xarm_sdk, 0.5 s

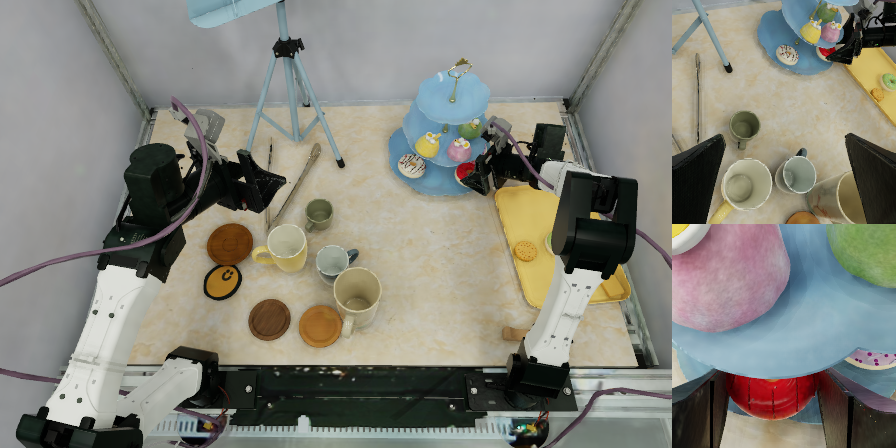R 496 -273 42, 55 71 -45, 78 -63 -4, 58. L 290 165 325, 75 -62 -25, -52 -77 37, 89. Camera -160 12 950, 49 4 -87, 1 -100 -4
right.set_servo_cartesian([496.2, -273.1, 42.4, -174.6, -62.9, 46.3])
right.set_gripper_position(553)
left.set_servo_cartesian([290.3, 164.7, 325.2, 124.1, -63.8, 19.1])
left.set_gripper_position(846)

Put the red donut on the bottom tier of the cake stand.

right.set_servo_cartesian([501.8, -273.3, 44.9, -177.5, -63.2, 49.9])
right.set_gripper_position(506)
left.set_servo_cartesian([290.3, 164.7, 325.4, 124.1, -63.8, 19.2])
